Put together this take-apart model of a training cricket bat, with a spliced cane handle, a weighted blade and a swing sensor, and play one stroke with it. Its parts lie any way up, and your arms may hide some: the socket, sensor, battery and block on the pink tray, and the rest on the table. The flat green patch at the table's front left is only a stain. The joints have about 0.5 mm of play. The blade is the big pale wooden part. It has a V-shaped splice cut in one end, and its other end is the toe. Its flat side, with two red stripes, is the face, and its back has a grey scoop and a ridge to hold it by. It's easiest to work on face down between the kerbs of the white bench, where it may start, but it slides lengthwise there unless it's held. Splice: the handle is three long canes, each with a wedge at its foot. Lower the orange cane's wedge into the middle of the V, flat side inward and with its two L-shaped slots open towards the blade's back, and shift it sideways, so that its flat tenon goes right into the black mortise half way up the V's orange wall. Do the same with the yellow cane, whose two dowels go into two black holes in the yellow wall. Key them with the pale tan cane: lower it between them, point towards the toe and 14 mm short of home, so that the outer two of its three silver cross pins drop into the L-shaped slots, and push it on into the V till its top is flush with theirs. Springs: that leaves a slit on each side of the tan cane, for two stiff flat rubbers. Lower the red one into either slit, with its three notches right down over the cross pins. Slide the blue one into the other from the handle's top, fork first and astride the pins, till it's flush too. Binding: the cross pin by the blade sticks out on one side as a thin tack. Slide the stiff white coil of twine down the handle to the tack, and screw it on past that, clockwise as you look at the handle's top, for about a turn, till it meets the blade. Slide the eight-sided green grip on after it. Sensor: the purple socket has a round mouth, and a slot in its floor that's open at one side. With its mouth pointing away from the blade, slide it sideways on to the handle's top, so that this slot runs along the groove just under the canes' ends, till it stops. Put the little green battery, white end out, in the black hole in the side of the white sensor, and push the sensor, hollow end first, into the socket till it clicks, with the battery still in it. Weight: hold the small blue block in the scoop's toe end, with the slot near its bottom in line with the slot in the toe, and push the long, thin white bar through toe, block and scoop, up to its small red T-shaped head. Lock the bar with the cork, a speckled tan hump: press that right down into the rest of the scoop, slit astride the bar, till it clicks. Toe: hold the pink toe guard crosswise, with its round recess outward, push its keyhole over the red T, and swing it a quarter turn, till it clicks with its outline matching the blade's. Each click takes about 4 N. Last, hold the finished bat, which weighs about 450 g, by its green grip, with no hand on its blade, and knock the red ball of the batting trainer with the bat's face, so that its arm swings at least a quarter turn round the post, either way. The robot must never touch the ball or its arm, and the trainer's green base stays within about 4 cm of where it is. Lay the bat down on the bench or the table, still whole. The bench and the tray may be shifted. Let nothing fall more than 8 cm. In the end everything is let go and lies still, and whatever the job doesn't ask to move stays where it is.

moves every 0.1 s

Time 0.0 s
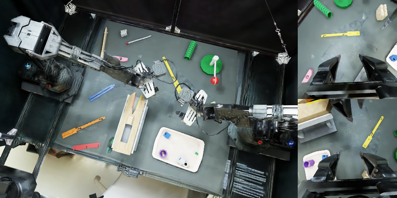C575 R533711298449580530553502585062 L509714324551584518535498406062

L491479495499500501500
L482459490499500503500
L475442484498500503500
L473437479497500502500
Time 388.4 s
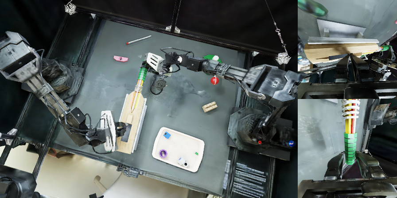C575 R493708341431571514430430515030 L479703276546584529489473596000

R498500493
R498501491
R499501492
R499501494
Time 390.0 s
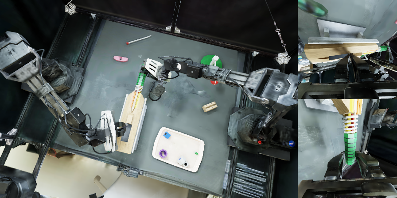C575 R492707335431571514431430516030 L479703276546584529489473596000

R498502495
R498501496
R498501496
R498501496
R498501496
R498501496
R498501496
R498501496
R498501496
R498501496
R499502496
R499502496
R498501496
R498501496
R499502496
R500500500500500500490
R500500500
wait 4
R500500500500500500514
hold
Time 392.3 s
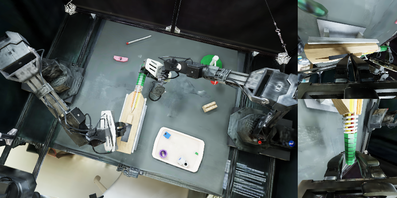C575 R491707334431571514430430515036 L479703276546584529489473596000

R500500501500500500514
R503500507500501500505
R505500512
R506500513500503500500
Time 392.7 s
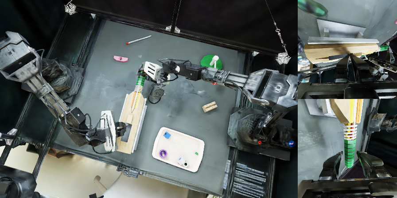C575 R490707331431572512430430514045 L479703276546584529489473596000

R506500513501503500500
R506500513501503500500
R506500514501503500500
R506500514500503500500
R506500514500503500500
R506500513
R506500513501503500500
R506500514501503500500
R506500514501503500500
R505500513501503500500
R506500514500503500500
R506500514500503500500
R506500512500503500500
R506500513501503500500
R505500513501503500500
R506500514500503500500
R506500513500503500500
R506500513500503500500
R505499513501503500500
R505499514501503500500
R506499514500503500500
R505500513500503500500
R505500513500504501500
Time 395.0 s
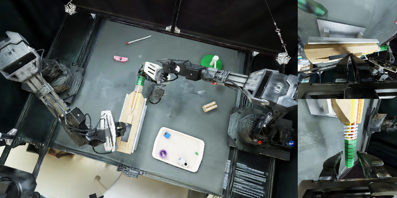C575 R490707331431572512430430514045 L479703276546584529489473596000

R505499513500504501500
R506500514501503500500
R506500513
R506500513
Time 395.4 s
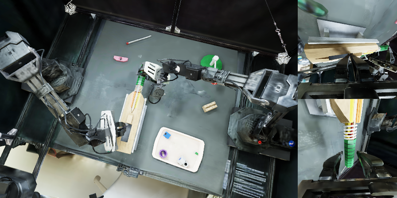C575 R490707332431571512430430514045 L479703276546584529489473596000

R506500513500503500500
R506500513500503500500
R511493511500503500500 L499498496
R517487510500503500500 L498496492
R525481510500503500500 L497487489
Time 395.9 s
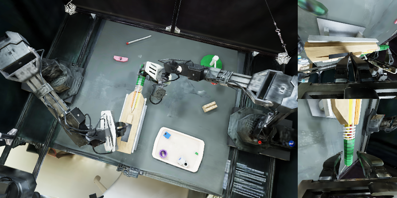C575 R492704330431571512430430513045 L479701275546584530488473595000

R529479510500504500500 L497479487
R530479502496504499500 L495475486
R530482491492503497500 L495472485
R522490494494503497500 L495479488
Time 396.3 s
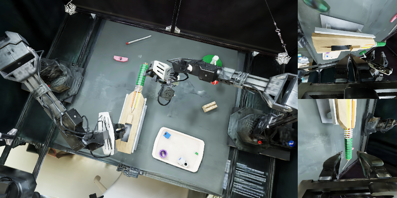C575 R500697325432573508429431517045 L479694273545584531487472595000

R517498489492503496500 L496489491
R515503480488502494500 L497495492
R514504475487501494500 L497497493
R513505472487501494505 L497497493
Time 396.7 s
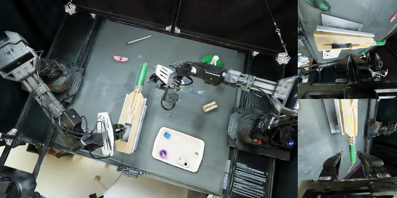C575 R504696316436577498426438526046 L479692273545584531487472595000

R514509470486501494505 L497498493
R513508473487501495500 L497498493
R513510473486502494500 L497498493
R513512471485502494500 L497498493
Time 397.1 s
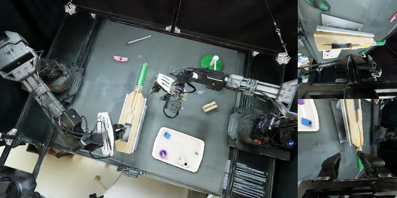C575 R507698303441579484422448534049 L479692272545584531487472595000

R512512472486502494500 L497498493
R511513472486502494505 L497498494
R512515471485502494505 L498499497
R511515472486502494500
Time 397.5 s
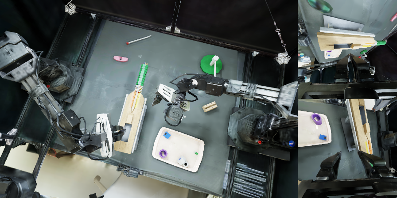C575 R510701289446578470418459541054 L478692271546584530489472595000

R511517472485502494500
R511519471485502494500
R511520471485501494500
R511524470486501493500
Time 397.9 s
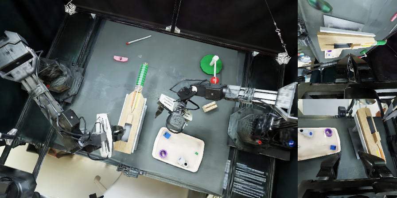C575 R513705277450575457416471546054 L478692271546584530489472595000

R512526470485501493500
R511526471485501493500
R511528471485501493500
R511530471485502492500
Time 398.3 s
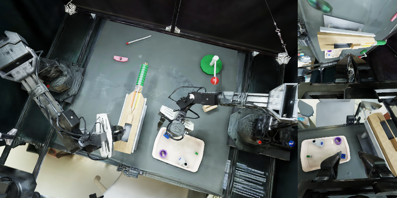C575 R516712264455569443414484549054 L478692271546584530489472595000

R511529472486502492500
R508522483490502494500
R506518490493502496500
R506518494494502496500
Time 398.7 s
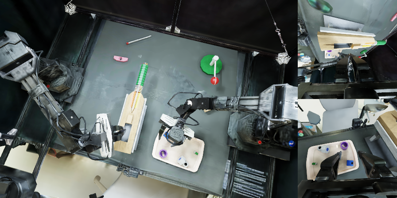C575 R518717255458564436414493550054 L478692271546584530489472595000

R507520492494501495500
R506520492494501495500
R505516497496501496500
R504514498497501497500
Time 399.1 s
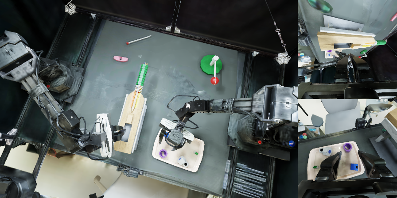C575 R519720251460562433413497550054 L478692271546584530489472595000

R502514499498502497500
R502513500498502497500
R502513501499502498500
R501513502
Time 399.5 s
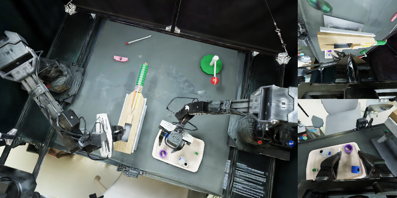C575 R518722249459561432413498550054 L478692271546584530489472595000

R501513502499502497500
R500513501499502497500
R499512501
R498512502
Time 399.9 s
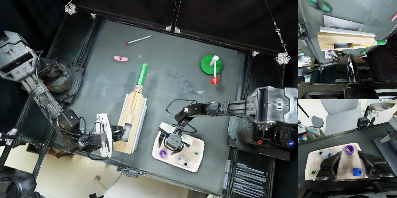C575 R518724247460561431413499550054 L478692271546584530489472595000

R499510504
R499507506
R499506507
R499506507
R499506507
R499506507
R499506508
R499506508
R499506508
R499506508
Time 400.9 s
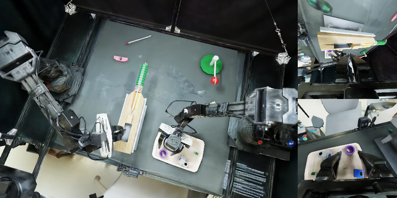C575 R518725246460561431413500550054 L478692271546584530489472595000

R499506508
R499504507
R499502506
R499501504
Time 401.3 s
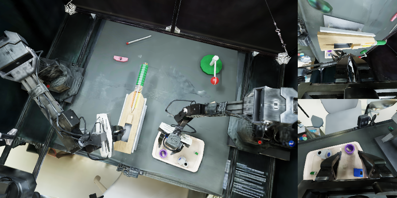C575 R518726247460561432414501551054 L478692271546584530489472595000

R499501503
R499501503
R499500503
R499500503
R499500503
R499500503
R499500503
R499500503
hold
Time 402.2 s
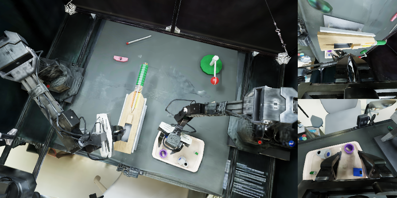C575 R518726248460561432414500551054 L478692271546584530489472595000

hold
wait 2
R498502496500498500500
R496505492500496501500
R497504492500496501500
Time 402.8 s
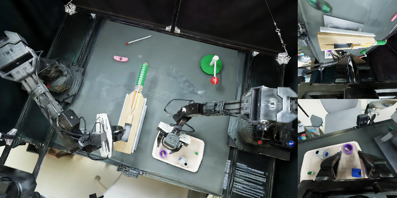C575 R517727248461561431413500550054 L478692271546584530489472595000

R497503490500496501500
R497503490500497500500
R498504489500497500500
R499503491
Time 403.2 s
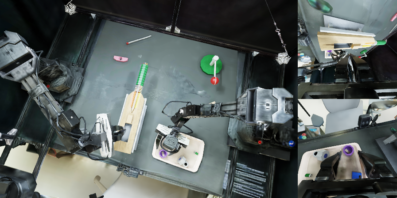C575 R516728246463561430412500547054 L478692271546584530489472595000

R499503492
R499503492
R499502493
R499502494
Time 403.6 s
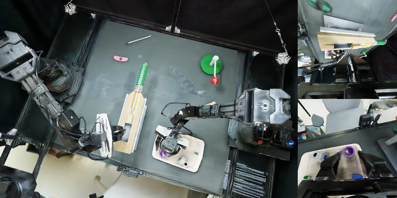C575 R516729244463561430412500547054 L478692271546584530489472595000

R498502494
R498502493
R499501494
R500501495
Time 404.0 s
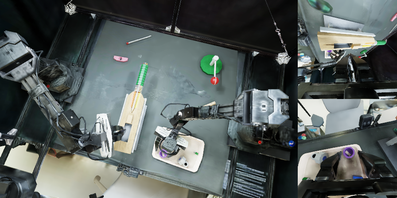C575 R515730244463561430412500547054 L478692271546584529489472595000

R500500496
R500500496
R501500496
R501500496
R500500496
R501500496
R501500496
R501500496
R501500496
R501500496
R500500497
hold
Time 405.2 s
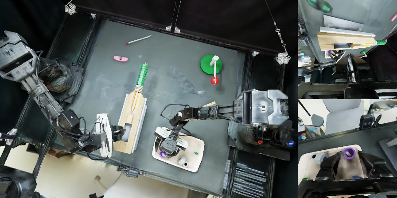C575 R515730243463561430411500546054 L478692271546584529489472595000

hold
hold
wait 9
R500500500500500500460
R500500500500500500460
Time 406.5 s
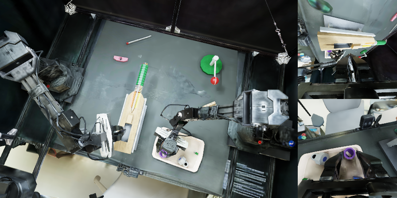C575 R515730243463561430411500546038 L478692271546584529489472595000

R500500500500500500460
R500500500500500500465
R500500500500500500465
R500500500500500500465
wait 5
R500492500 L501497508497493499514
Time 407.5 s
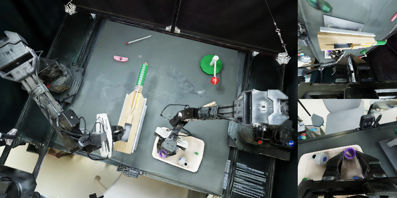C575 R515730243463561430411500546035 L478692271546584530488473596001

R500484500 L500494515494485497507
R500470501 L501491521492480496506
R500459502499500501490 L502492525492478497500
R505462510496505497490 L501495526492478497507
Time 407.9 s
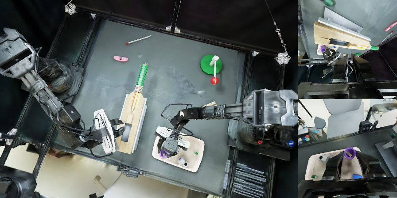C575 R516721243464561429412502547035 L478689276543585531466483593009

R509470520493510493490 L501496525492478497506
R510479529491513490490 L500497524492479497508
R511486533489515488490 L500498525493479497506
R511489533489515487490 L501499525493479497508
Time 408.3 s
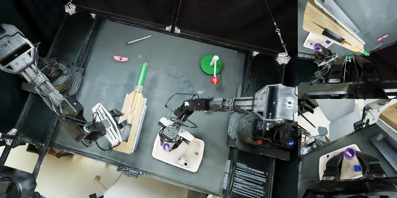C575 R518714251461557428421519558035 L478688283538586534443493582019

R511490533489515487490 L500499525492478497505
R509490533489515487490 L500500525492478497508
R508491533489515487490 L500499525492478497506
R507491533489515488490 L500500524492478497508
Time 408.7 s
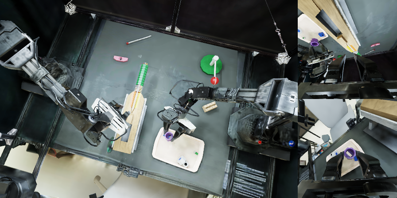C575 R521712262457554428438540567035 L478687290533588534424504565029

R506491533489514488490 L500501525492478497505
R504491534489515488490 L500501524492478497508
R502491536490515488490 L500501524492479497506
R501493536490515488490 L499502524492478497508
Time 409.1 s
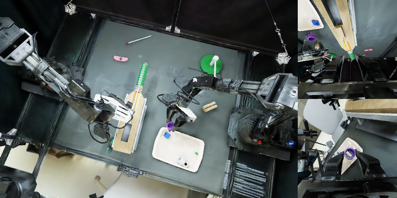C575 R523709273453551428458558570035 L478687298528590534410512542038

R500494536489515488490 L499502524492478497505
R500495536489514488490 L500503523491478497508
R500495537489514488490 L501503523491479496506
R498495537490515488490 L500504523492479496508
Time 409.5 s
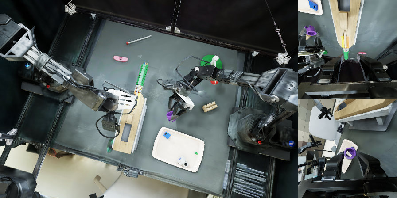C575 R523707285448549430481573566035 L478688305524592532403519516048

R498495537490515488490 L500504523492478497505
R497495537490515488490 L500505523491478497508
R497496538490515488490 L500505523491478496506
R496496538490515488490 L500505522492478496507
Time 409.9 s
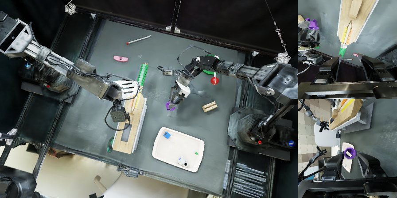C575 R521706296444549433506583556035 L479689312520594528404524488057

R496497539490514488490 L500506522492478497500
R495497539490514488490 L500507522491478497500
R495497539490515488490 L500507523491478496500
R494497540490515489490 L501507522492478496500
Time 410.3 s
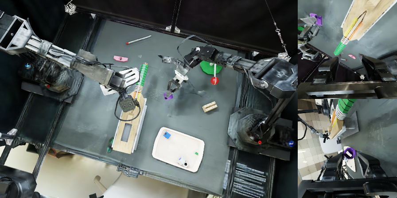C575 R519706309441549436529587541035 L479691319517596524411526461060

R494497540491515489490 L500507521491478496500
R493497540491515489490 L500508522491478497500
R492497541491514488490 L500508522491478497500
R491498541490514488490 L500509522492478496500
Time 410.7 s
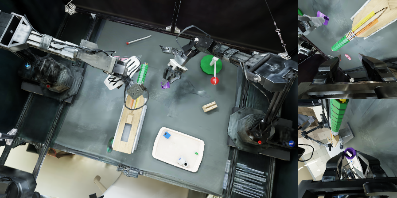C575 R516706321438551440549585521035 L480693326516597518426524438060

R491498541491515488490 L500509522492478496500
R490497541491515489490 L501509521491478496500
R489497542491515489490 L501510522491478496500
R490498539493513490490 L500510522491478496500
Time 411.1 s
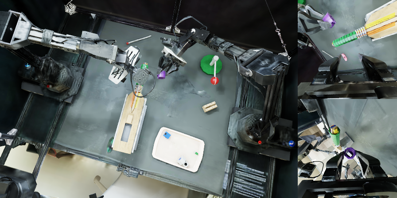C575 R512706333436553444564577500035 L480695333517598513446520419060

R491498535495511492490 L500511521491478496500
R495497523498507496490 L500508514494486498500
R495497519498505497490 L500508513495486498500
R494497519498505497490 L500509513494485498500
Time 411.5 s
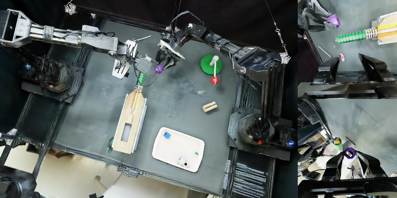C575 R509707340436554446569571490035 L481697338518598509463515409060

R496496517499505498490 L500509512495488498500
R496495514501504499490 L499509512496489499500
R495495513501503500490 L499509510496490499500
R495495512 L500509509496490499500
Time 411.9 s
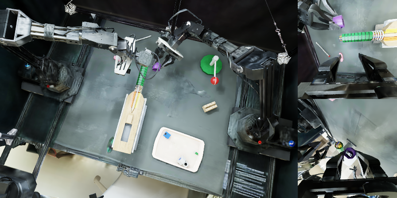C575 R507708343436555447571569486035 L481699341519598507474512404060

R497495509 L500508507497493499500
R496494507 L500508506497493500500
R495493506 L500509507497493500500
R494494506 L499510509496491500500
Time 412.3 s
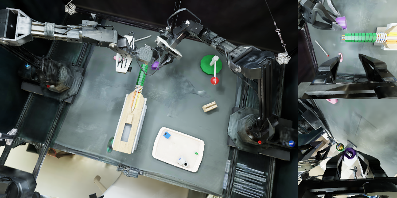C575 R506708344435555447571569486035 L481700343520598505481509402060

R494494506 L499510508497492500500
R495494504 L499508506498494500500
R497494503 L499508503498496501500
R498494502 L499507502
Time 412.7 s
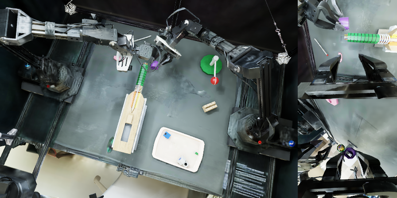C575 R505708345435555447571569485035 L481701344521598505486508401060

R498493503 L499506502
R499494502 L499506502
R499494502 L499505502
R499495502 L499505502
R499495502 L499505502
R499495502 L499505502
R499495502 L499505502
R499495502 L500505501
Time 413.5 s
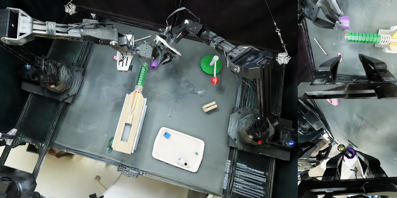C575 R505708345435555448570570486035 L481702345520598504487507401060

R499495502 L500503501
R499496501
R500496501
R500496501
R500496501
R500496501
R500496501
R500496501
R500496501
R500497501
R500497501
R500497501
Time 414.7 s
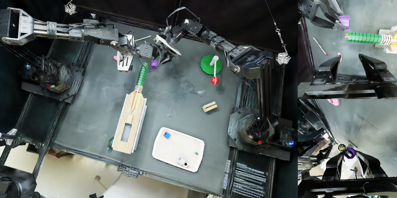C575 R505707345435555448570570486035 L481702345520598504488507401060

hold
hold
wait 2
R498501501500503499490
R497501502499505499490
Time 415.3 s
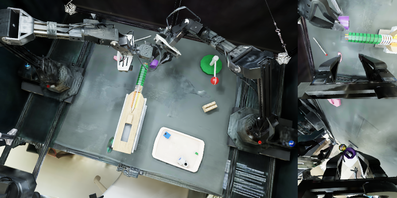C575 R504706346434555450570570485035 L481702345520598504488507401060

R497502501499505499490
R498504499498504499490
R499505498498503499490
R499505497498503499490
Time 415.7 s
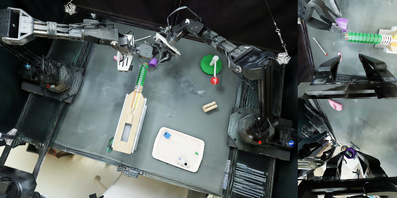C575 R503706347431555453569570482035 L481702345520598504488507401060

R500504496
R500504495
R501504495
R501504495
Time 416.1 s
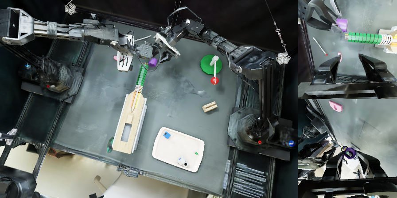C575 R503706347430555454569570480035 L481702345520598504488507401060

R501505495
R501505495
R501505495
R501505495
R501505495
R501503497
R500502497
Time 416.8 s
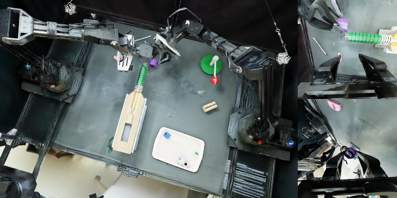C575 R503707347431555453569569480035 L481702345520598504488507401060

R500502499
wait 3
R499501500
R498501500
R497501501
R496501502
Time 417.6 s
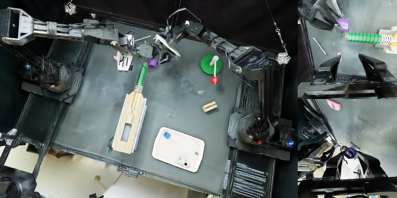C575 R503707346431555453569569479035 L481702345520598504488507401060

R496502502
R496503503
R496504503
R495504502
